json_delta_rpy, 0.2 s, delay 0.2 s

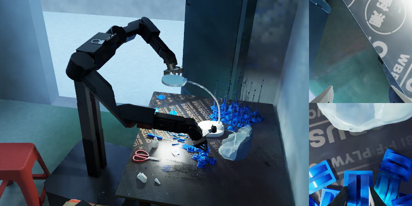R 686 -176 50, 45 19 -87, 40 -92 1, 22. L 338 385 73, 25 -11 -96, -42 -91 0, 59. Camera 880 -1461 1204, -29 77 -56, 94 35 0

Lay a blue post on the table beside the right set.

{"right": {"position": {"x": -1.1, "y": -0.5, "z": -3.9}, "grip": 0.16}, "left": {"grip": 0.60}}
